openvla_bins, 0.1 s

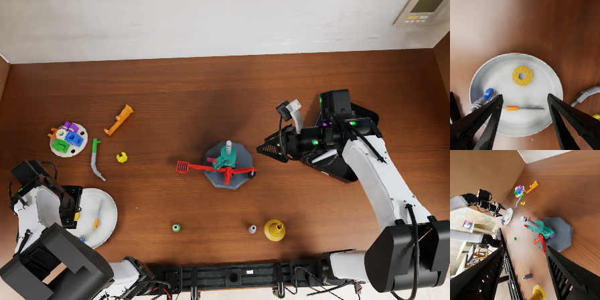R 102 -13 737, -88 10 47, 41 -33 85, 63. L -436 173 834, -21 35 91, 0 -93 36, 68. Camera 903, 0 -37 -93

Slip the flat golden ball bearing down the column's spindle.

128 128 128 129 128 128 172 128 128 128 128 128 128 185
